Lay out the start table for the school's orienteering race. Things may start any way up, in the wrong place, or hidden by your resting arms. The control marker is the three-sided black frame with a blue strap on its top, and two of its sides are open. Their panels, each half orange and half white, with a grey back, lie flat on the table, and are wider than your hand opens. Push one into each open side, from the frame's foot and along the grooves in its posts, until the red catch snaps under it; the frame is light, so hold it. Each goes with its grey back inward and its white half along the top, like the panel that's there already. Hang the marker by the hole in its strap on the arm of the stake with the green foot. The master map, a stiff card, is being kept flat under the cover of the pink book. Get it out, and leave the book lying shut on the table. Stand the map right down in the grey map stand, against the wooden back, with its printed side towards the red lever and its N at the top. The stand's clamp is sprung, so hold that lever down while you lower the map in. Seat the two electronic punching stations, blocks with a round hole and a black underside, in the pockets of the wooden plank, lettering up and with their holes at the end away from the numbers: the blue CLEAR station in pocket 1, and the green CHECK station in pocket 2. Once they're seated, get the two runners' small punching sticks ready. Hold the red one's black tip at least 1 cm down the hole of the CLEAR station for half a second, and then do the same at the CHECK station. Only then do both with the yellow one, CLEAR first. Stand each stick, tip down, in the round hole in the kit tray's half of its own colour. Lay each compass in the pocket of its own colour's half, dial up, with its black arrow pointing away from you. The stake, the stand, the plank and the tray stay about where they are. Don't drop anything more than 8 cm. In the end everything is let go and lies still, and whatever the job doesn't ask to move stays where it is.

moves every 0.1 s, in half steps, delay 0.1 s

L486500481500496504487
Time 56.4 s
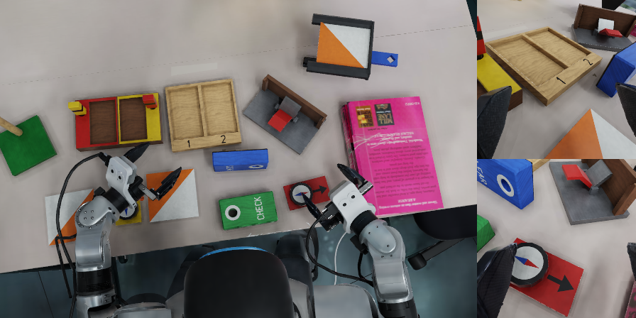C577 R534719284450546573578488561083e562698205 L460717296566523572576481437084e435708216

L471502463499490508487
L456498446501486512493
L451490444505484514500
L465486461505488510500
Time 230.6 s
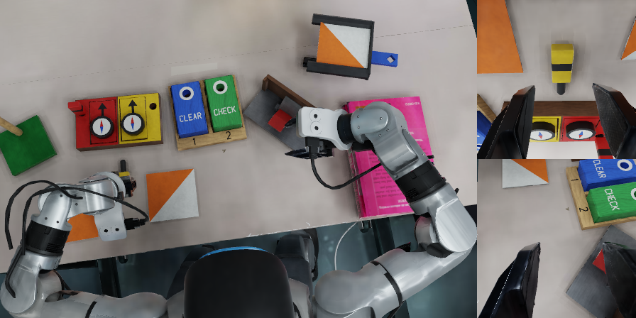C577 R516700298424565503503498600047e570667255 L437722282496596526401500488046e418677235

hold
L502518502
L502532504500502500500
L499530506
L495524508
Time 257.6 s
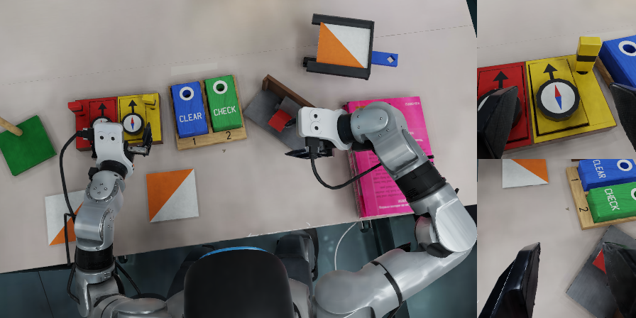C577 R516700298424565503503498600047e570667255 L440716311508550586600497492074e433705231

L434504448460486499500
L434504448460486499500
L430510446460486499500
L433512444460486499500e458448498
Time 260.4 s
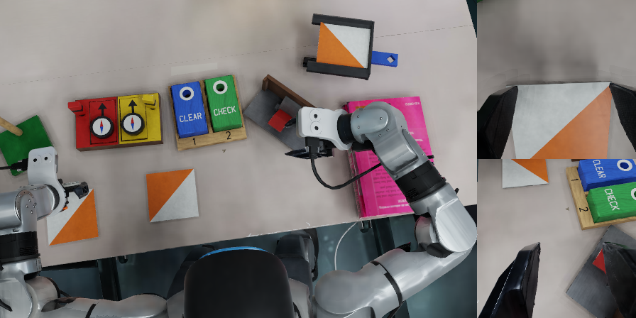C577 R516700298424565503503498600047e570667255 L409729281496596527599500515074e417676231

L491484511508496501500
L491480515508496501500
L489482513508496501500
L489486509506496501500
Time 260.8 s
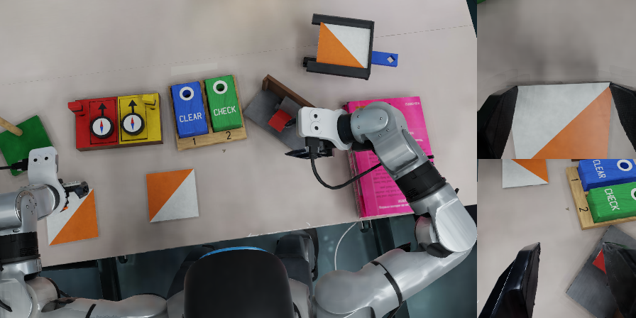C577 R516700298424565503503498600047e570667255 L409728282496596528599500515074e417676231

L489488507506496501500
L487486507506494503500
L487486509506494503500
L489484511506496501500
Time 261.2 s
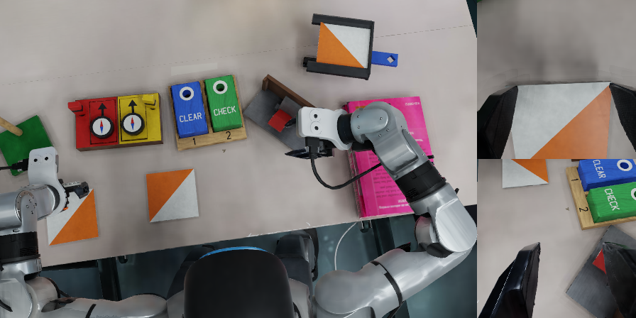C577 R516700298424565503503498600047e570667255 L409728282495596528599500515074e417676231

L491486509506496501500
L489488507506496501500
L489488509506496501500
L491484511508496501500
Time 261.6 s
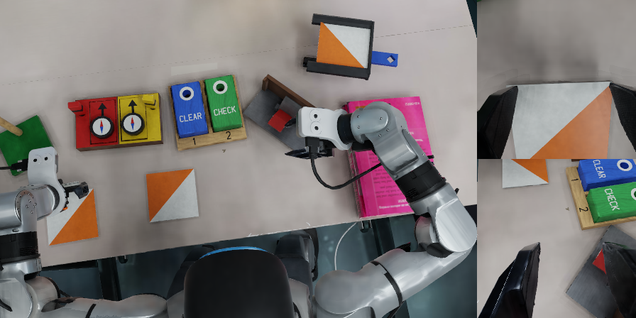C577 R516700298424565503503498600047e570667255 L409729281496596527599500515074e417676231

L489484511508496503500
L491486509508496501500
L491484511508496501500
L491484511508496501500
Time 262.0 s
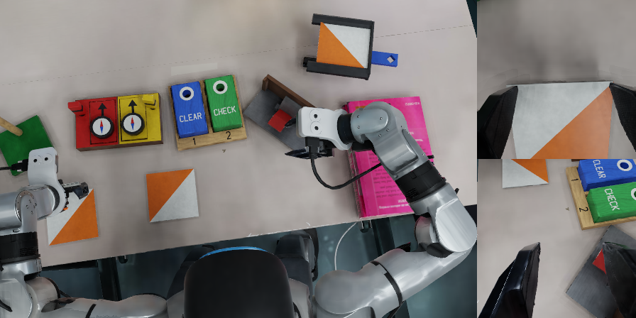C577 R516700298424565503503498600047e570667255 L409729281496596528599500515074e417676231

L491484513508496501500
L491484513508496501500
L487488513508494501500
L485492515510494501500
L485496517510494501500
L485502515510494501500
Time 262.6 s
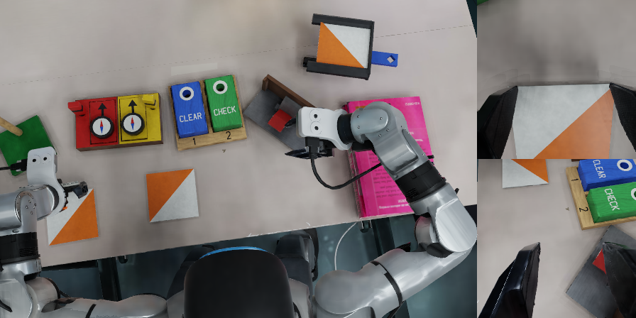C577 R516700298424565503503498600047e570667255 L408729282495596529599500516074e417677231

L485504513508494501500
L485504511508494501500
L487500511506494501500
L487500509506496501500
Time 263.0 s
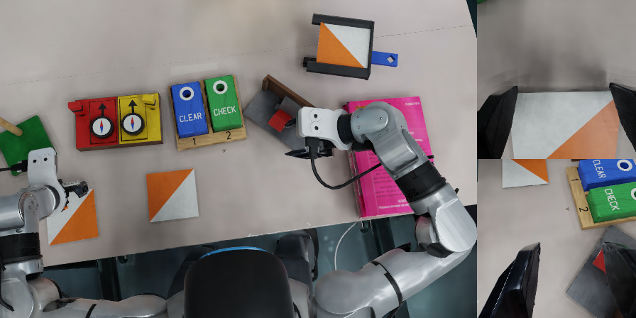C577 R516700298424565503503498600047e570667255 L408732282495595530599500517074e417677231

L489502509506496501500e498492498
L489498511508496501500
L491500507506496501500
L500500500500500500500
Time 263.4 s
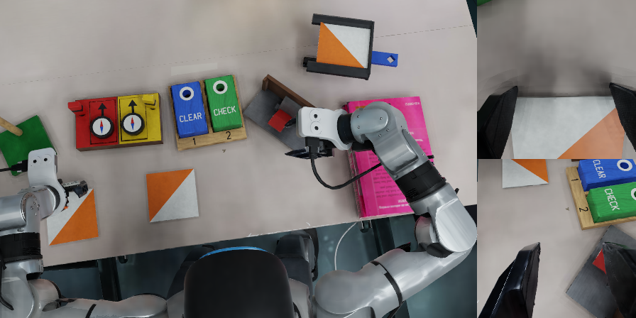C577 R516700298424565503503498600047e570667255 L407733283494595532599500517074e417677231

L500500500
L500498498
L496496500
L496496500
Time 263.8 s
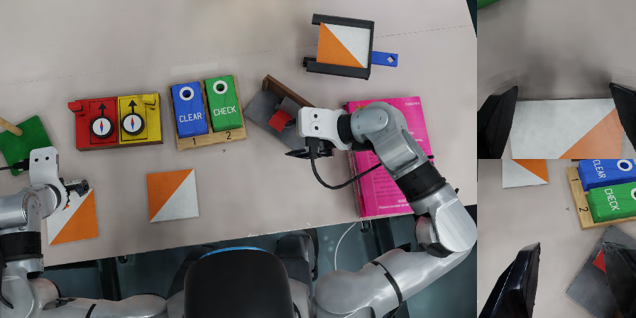C577 R516700298424565503503498600047e570667255 L408733284495595531599500515074e417677231

L494496499
L494496499
L494496501
L494502501
L494512501
L497512484
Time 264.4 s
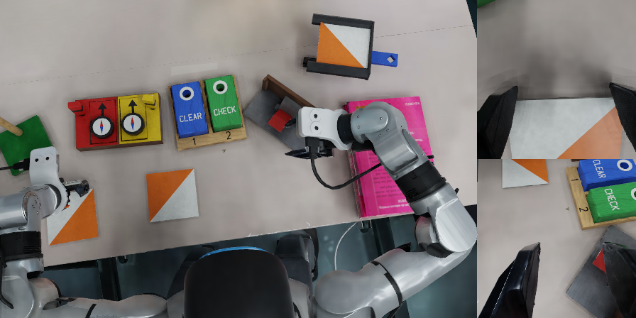C577 R516700298424565503503498600047e570667255 L408733284495595531599500515074e417676230

L501512466502498498500
L508506453500504498500
L513506441494510497500
L517506443494516495500
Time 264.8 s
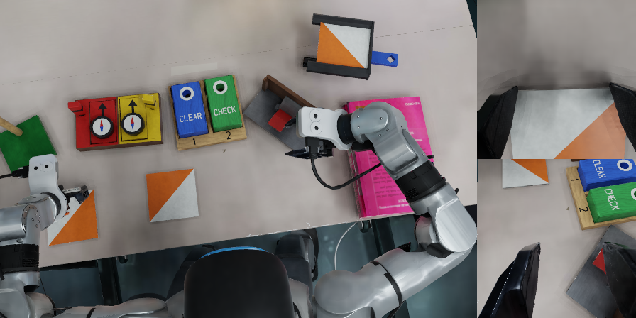C577 R516700298424565503503498600047e570667255 L408733279495594535599500512074e416674224

L517510445494516497500
L517506447496516498500
L514508451496514498500
L510504459494510497500
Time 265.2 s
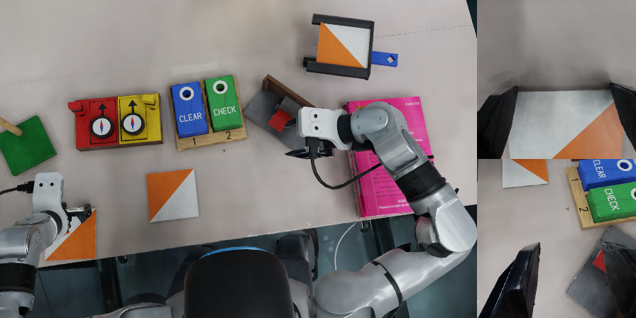C577 R516700298424565503503498600047e570667255 L411733271499593536600500502074e416668218

L505504466496508498500
L501500464494506499500
L501498468494506499500
L498498472494504499500
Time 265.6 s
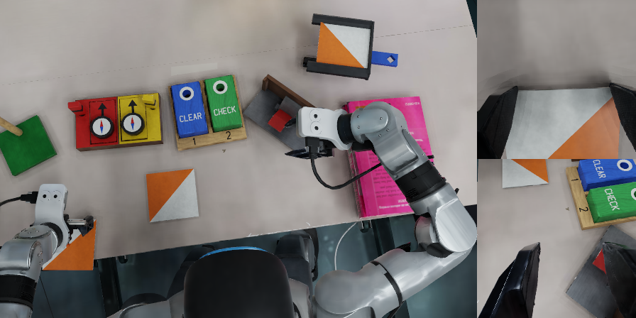C577 R516700298424565503503498600047e570667255 L412733266501594535600500496074e416665214

L498502480
L496502482498502500500
L496504480498502500500
L496504476498504500500
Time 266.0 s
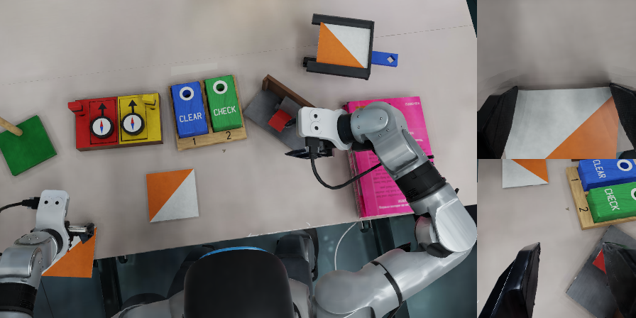C577 R516700298424565503503498600047e570667255 L413733264502594534600500493074e417666212

L496504482
L493504485
L493504489494498499500
L493504487494496499500
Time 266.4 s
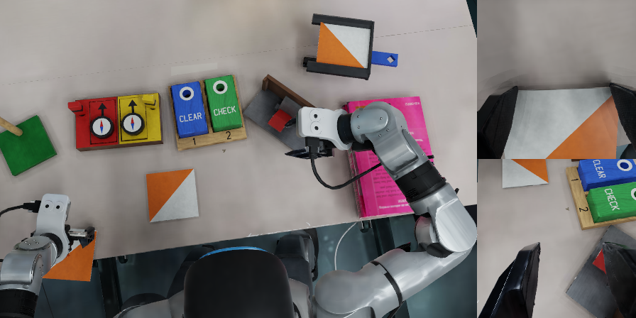C577 R516700298424565503503498600047e570667255 L413733263503594535600500491074e417666210

L500500500500500500500
L500500500
hold
L494500495
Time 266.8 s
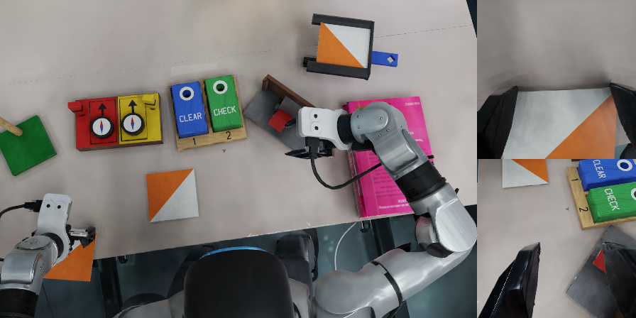C577 R516700298424565503503498600047e570667255 L413733263503594535599500490074e417666210

L494498495
L494496495
L494494497
L492496499
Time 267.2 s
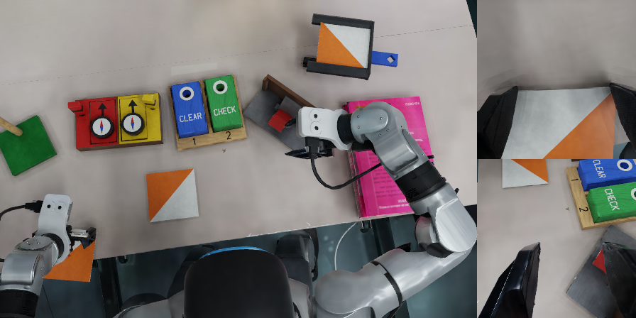C577 R516700298424565503503498600047e570667255 L414733262504594534599500490074e417666210

L492496501
L492496501
L492496501
L492496501
L492496501
L492496501
L492496501
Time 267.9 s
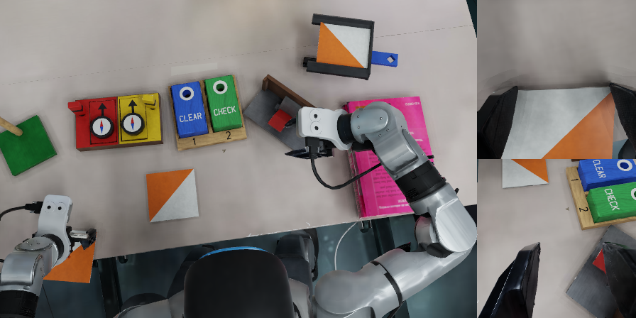C577 R516700298424565503503498600047e570667255 L414733262504594534599500490074e417666210

L492496503
L494498503
L495498506
L497498506
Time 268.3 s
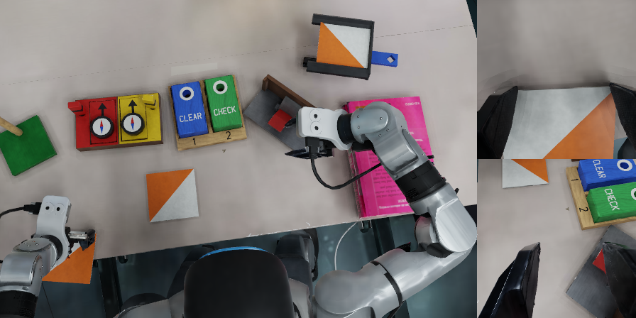C577 R516700298424565503503498600047e570667255 L413733262504594534600500490074e417666209

L497498506
L497498506
L498498504
L498498504
L498498504
L498498504
L498498504
L498498504
L498498504
L498498504
L498498504
L500498504
L500498504
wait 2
L501470506500500498460
L501444510500500498460
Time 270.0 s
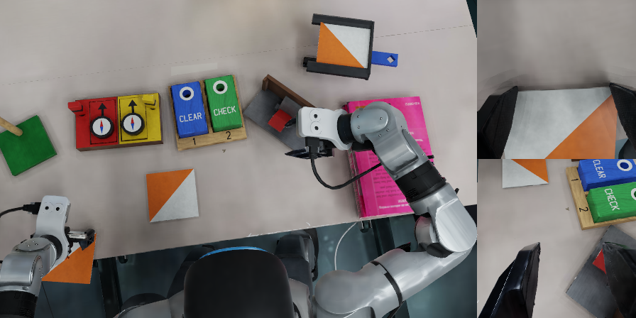C577 R516700298424565503503498600047e570667255 L412732262503594534600500491061e417667208

L502430496511488485467
L501430484524476472487
L499438470533466461500
L495444467536466459500
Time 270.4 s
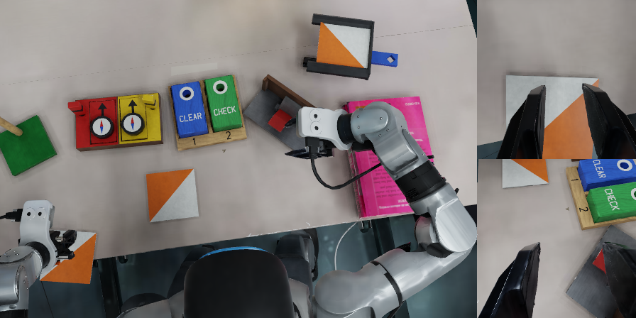C577 R516700298424565503503498600047e570667255 L412721259512589545599485504029e420669200

L495454465538466457500
L495462463538464457500
L493472463538462457500
L495480461538462453500
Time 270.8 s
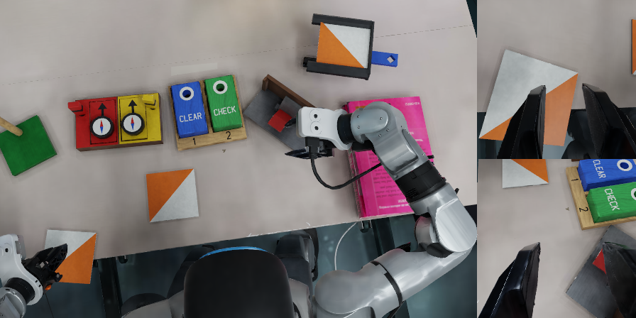C577 R516700298424565503503498600047e570667255 L411715251520571567588456521029e427675188

L495490459538462453500
L495496459538462453500
L496508455536462451500
L496512457538464451500
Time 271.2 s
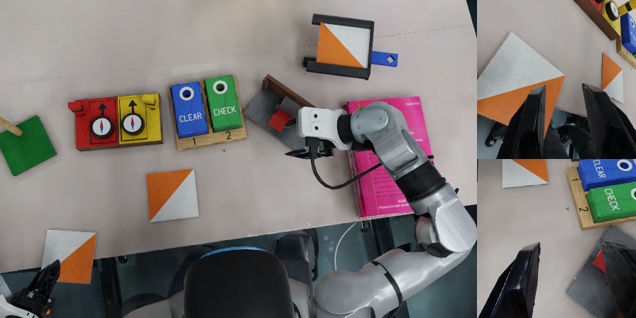C577 R516700298424565503503498600047e570667255 L410715244517548586565429526029e436682182

L496524455536462451500
L494530455536462453500
L494540453534462453500
L494544453534464453500
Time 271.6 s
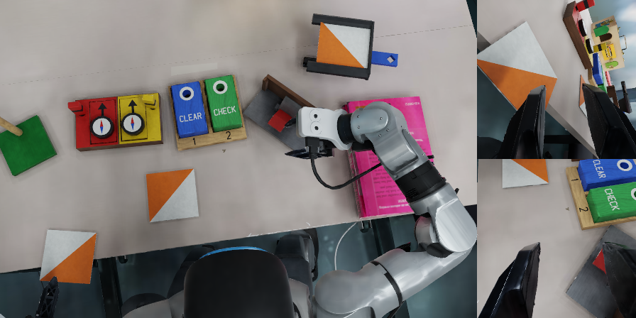C577 R516700298424565503503498600047e570667255 L409720237505522597535408519029e442689181

L496550453530466456500
L496552455528468460500
L497552462523472466500
L497552466519476469500
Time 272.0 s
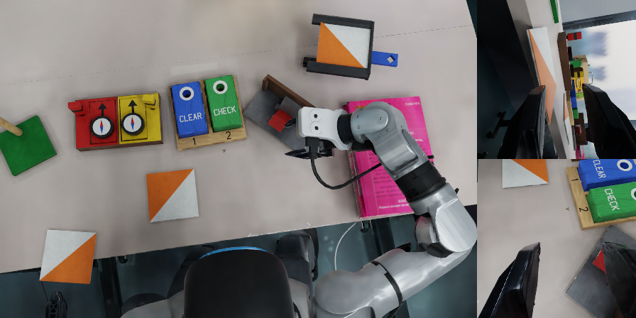C577 R516700298424565503503498600047e570667255 L407728231488503599510401504029e443696185

L499538490510486479500
L497522512501494488500
L499504516
L499498508
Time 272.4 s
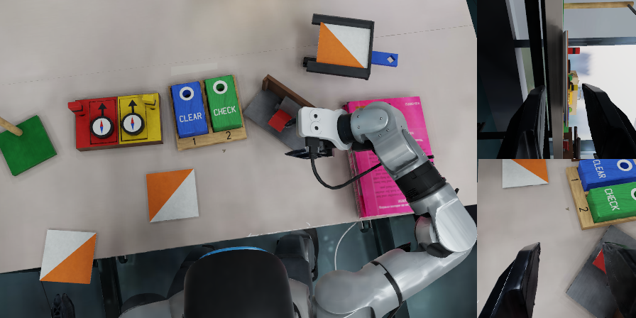C577 R516700298424565503503498600047e570667255 L407733232482500598501400500029e442699189

hold
hold
hold
L498496518
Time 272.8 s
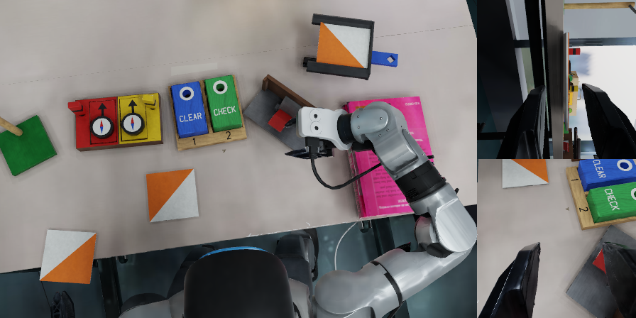C577 R516700298424565503503498600047e570667255 L407733232482500598501400500029e442700189

L495496532
L495494532502498500500
L494494528
L494496526
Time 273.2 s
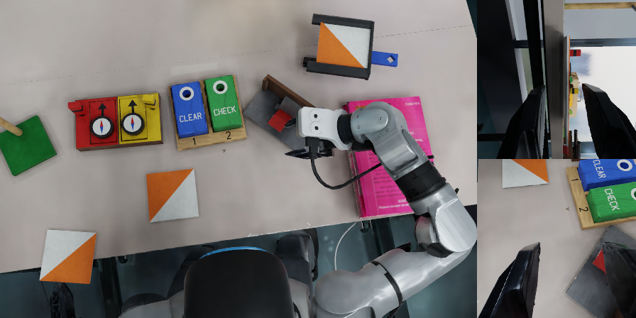C577 R516700298424565503503498600047e570667255 L406733237481500598500400500029e443700190

L494496524
L496496520
L499496514
L499496514
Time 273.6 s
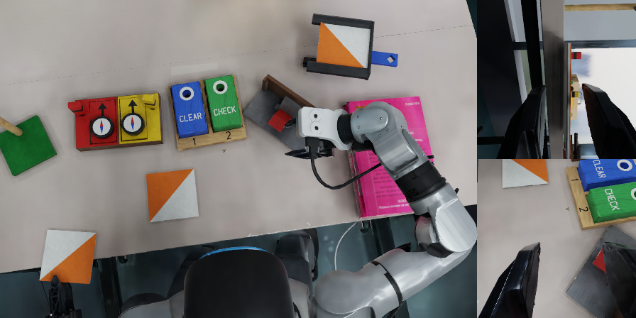C577 R516700298424565503503498600047e570667255 L405733240481500598500400500029e443701191

L497496516
L496496518
L499496512
L499496506
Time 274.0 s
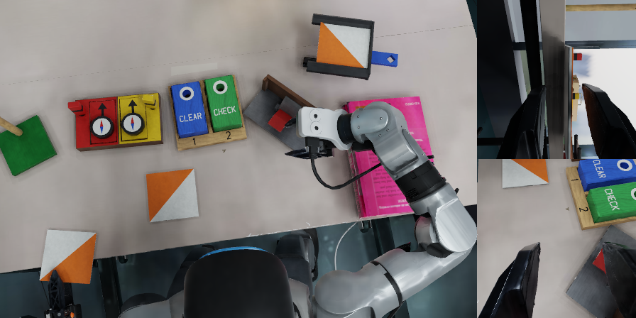C577 R516700298424565503503498600047e570667255 L405733242481500598500400500029e443702191

hold
hold
hold
L500498502502500500472
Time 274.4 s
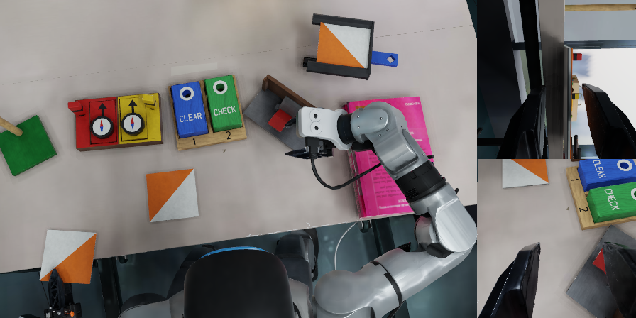C577 R516700298424565503503498600047e570667255 L405732243481500598500400500022e443702192

L500498502502500500472
L500498502500500500486
hold
hold
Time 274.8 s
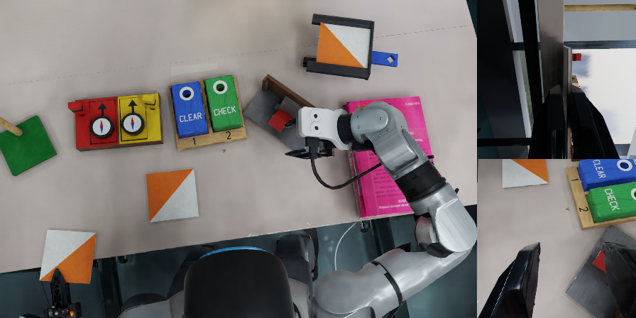C577 R516700298424565503503498600047e570667255 L405732243481500598500400500003e443702192

hold
hold
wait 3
R487478513505504506500
R476456526513508515500
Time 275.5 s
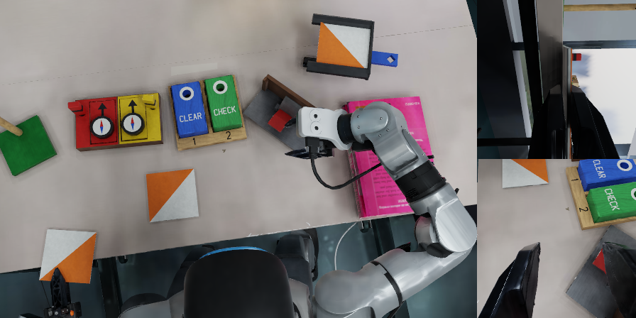C577 R515699299424564505504496600047e570667255 L405732243481500598500400500003e443702192

R462428541518514528500
R456412546521516534500
R455396552521522538500
R457386555522524542500
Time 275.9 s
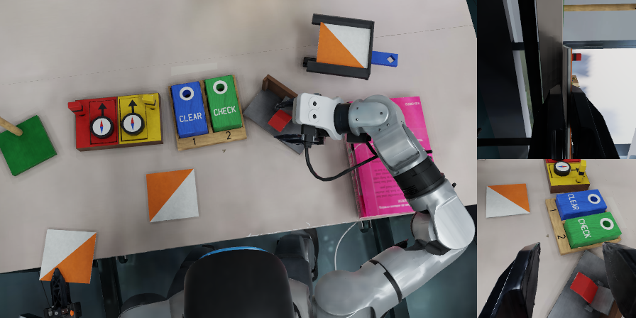C577 R508686306416550518513487598047e568667257 L405732243481500598500400500003e443702192

R467380557520528546500
R473378556518530550500
R487374557515534554500
R497374556513534555500
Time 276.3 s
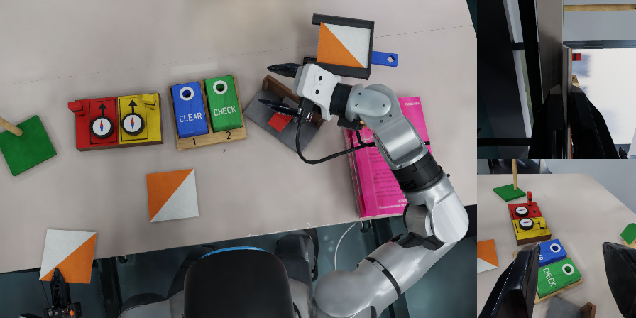C577 R503667316411523539535482592047e566667260 L405732243481500598500400500003e443702192

R515374556511538559500
R529376555507540561500
R546390550503540562500
R560402549497540562500
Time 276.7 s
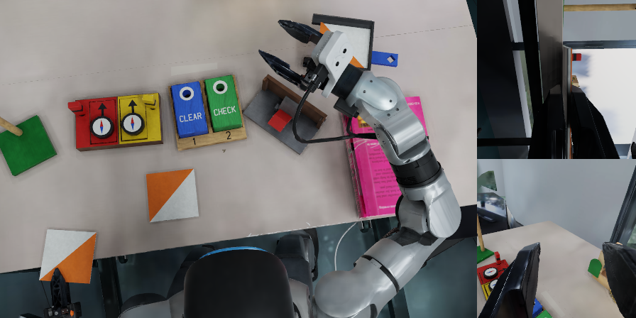C577 R507647326421492560561495579047e565668262 L405732243481500598500400500003e443702192

R574422547493540562500
R584440545489540561500
R593464540485540561500
R599476537483538563500
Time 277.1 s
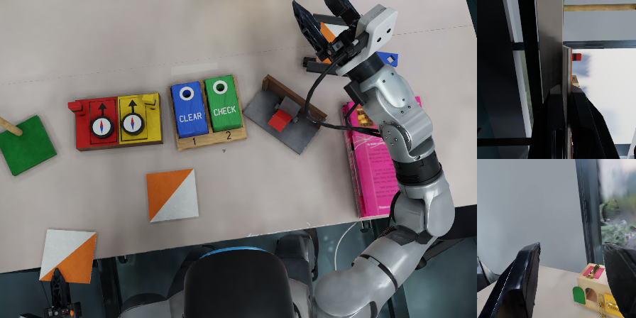C577 R521637335446472579576525560047e564671262 L405732243481500598500400500003e443702192

R602500531479536560500
R604514527477536560500
R605538519473534558500e490552497
R599550513473532558500e484558499
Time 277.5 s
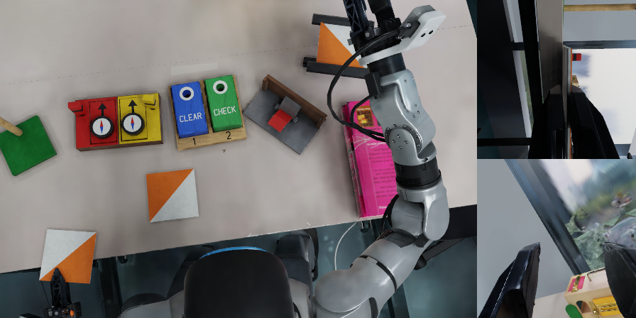C577 R540641342477473594572560535047e564678261 L405732243481500598500400500003e443702192

R592572508469528554500
R592574500472530548500
R575586494470524548500
R563594491470522548500e475554488
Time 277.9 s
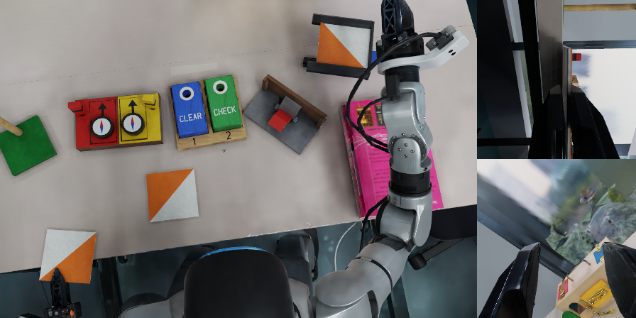C577 R557657343502490599553585508047e561688259 L405732243481500598500400500003e443702192

R551598486470518546500e469556489
R548604482470518542500
R544604476471516534500
R530608475471514536500
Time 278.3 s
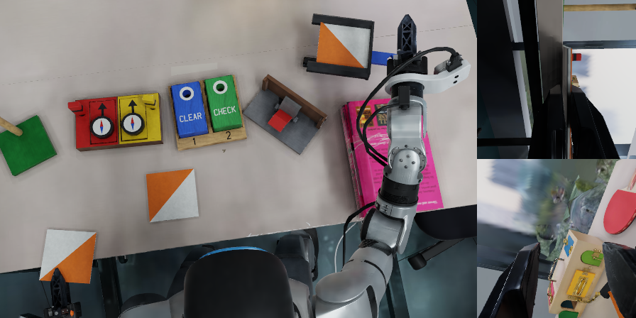C577 R567677340515513598526595484047e557697256 L405732243481500598500400500003e443702192

R518606473473510536500e467542483
R510606473473510534500e461540487
R506600474476506528500
R510590477476506522500
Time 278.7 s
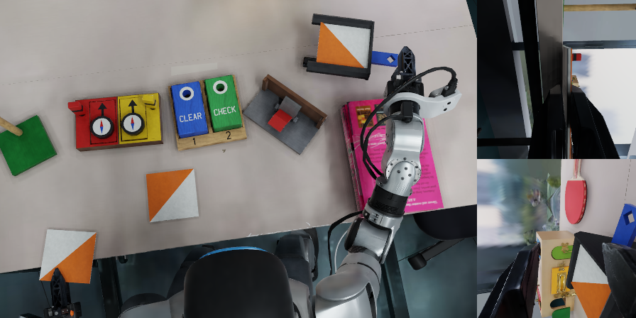C577 R571697335517533593501594466047e552703253 L405732243481500598500400500003e443702192

R502576498485502515500
R494564518489500511500e475502516
R495546532e476494528
R493536536
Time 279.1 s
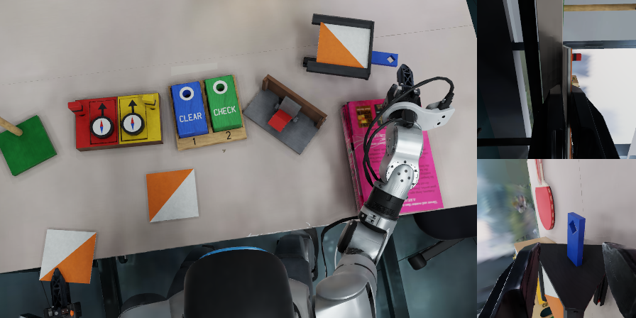C577 R572710336515542589490591459047e550704252 L405732243481500598500400500003e443702192

R496516524501496492500
R493506511501494492500
R491490507503494492500
R489488507503494492500
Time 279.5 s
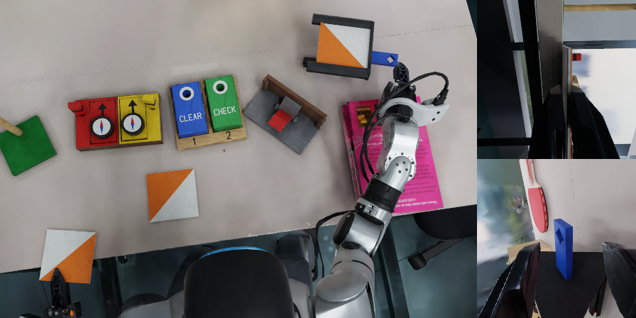C577 R573714338516543589490590458047e549703255 L405732243481500598500400500003e443702192

R489488507503496492500
R489486507503496492500
R490486505501496492500
R487486507503494494500
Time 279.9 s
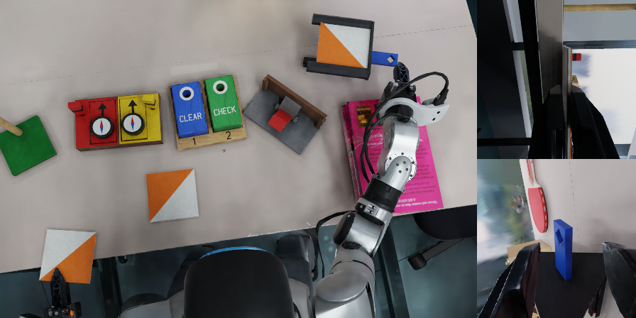C577 R574714338516543589490590458047e549703255 L405732243481500598500400500003e443702192

R487486507503494494500
R487486507503494494500
R489486507503496492500
R489484507503496492500
R489486507503496492500
R487484507503494494500
R487484507503494494500
R487484507503494494500
R489484507503496492500
R489484507503496492500
R489484507503496492500
R487484507503494494500
R487484507505494494500
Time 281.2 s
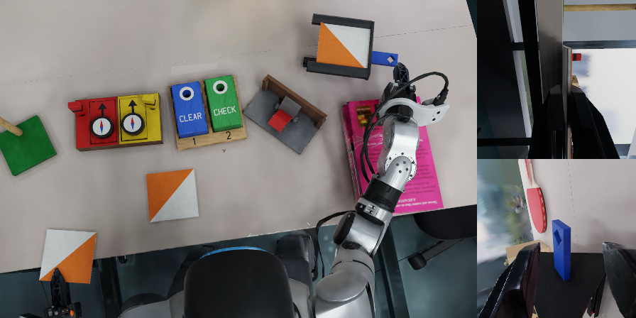C577 R574714338516543589490590458047e549703255 L405732243481500598500400500003e443702192

R490488505503494494500
R492488505503496494500
R490490505503496494500
R492490505503496494500
R492490505502496496500
R490492505
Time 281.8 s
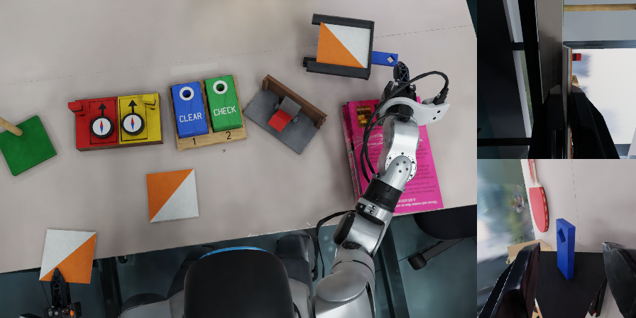C577 R573713338516542589491591458047e549702256 L405732243481500598500400500003e443702192

R492492503
R490496521501496494500
R489500533501494492500
R491502531501494492500
R496508526501496492500
